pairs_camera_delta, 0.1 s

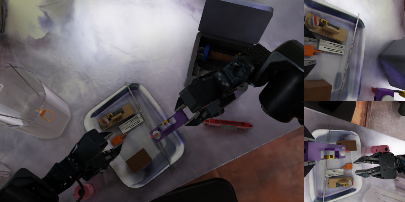R 79 29 845, -50 48 72, -55 -82 17, 30. L -103 107 950, 51 -32 80, 68 71 -15, 30. Camera 1006, 0 -19 -98

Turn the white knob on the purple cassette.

R: position x=-5 y=+3 z=-1 rotation rx=+0.8 ry=+1.3 rz=-0.2 grip=-30 | L: position x=-5 y=+2 z=-31 rotation rx=-0.2 ry=-0.3 rz=+0.9 grip=+1
